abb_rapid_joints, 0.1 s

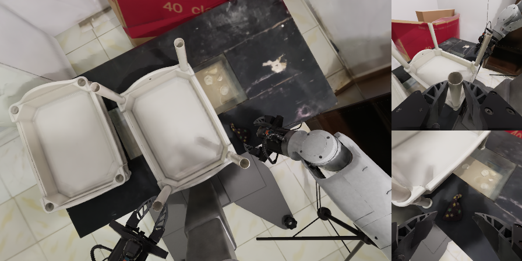R joints -123 -67 92 -84 -13 8 34, 184 -267 79, 36 32 -88, 66 -75 -1, 78. L joints 146 -56 -79 -115 6 -5 -21, 140 74 245, 47 -67 -57, -82 -57 0, 26. Camera 251 -82 767, 4 -2 -100, -42 -91 0
T_ROB_R: MoveAbsJ [-123.4,-66.7,91.7,-83.8,-12.6,8.5,33.5], vmax, fine, tool0;
T_ROB_R: g_MoveTo 77.9;
T_ROB_L: MoveAbsJ [145.6,-56.3,-78.8,-114.7,5.8,-5.1,-21.1], vmax, fine, tool0;
T_ROB_L: g_MoveTo 25.5;

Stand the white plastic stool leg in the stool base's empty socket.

T_ROB_R: MoveAbsJ [-120.6,-67.8,90.4,-79.9,-13.2,7.6,32.6], vmax, fine, tool0;
T_ROB_R: g_MoveTo 60.0;
T_ROB_L: MoveAbsJ [145.6,-56.3,-78.8,-114.8,5.9,-4.9,-21.1], vmax, fine, tool0;
T_ROB_L: g_MoveTo 47.7;
